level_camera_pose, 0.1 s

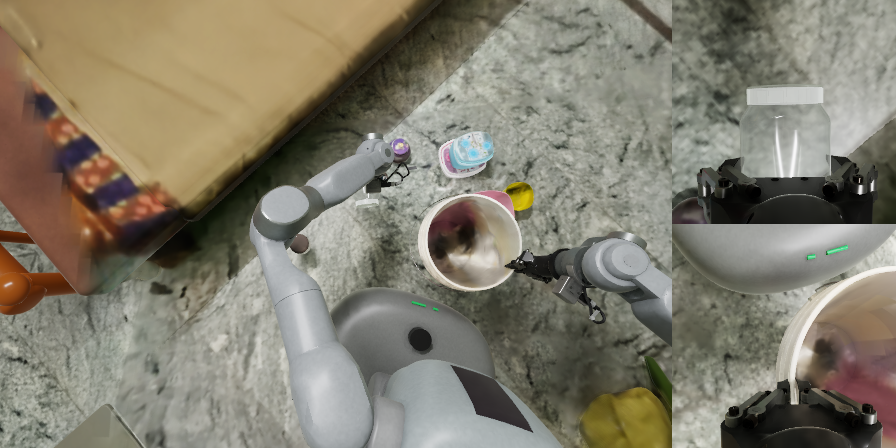R 440 930 2, -18 98 -1, -82 -15 55, 6. L 85 1177 285, 0 100 0, -100 0 -7, 90. Camera 1305, -1 99 12, 100 1 0
R610732251482598499418485555006 L521794321500600500400500493090

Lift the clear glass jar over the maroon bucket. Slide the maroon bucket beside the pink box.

R605738256483598497413486548000 L521794321500600500400500492049
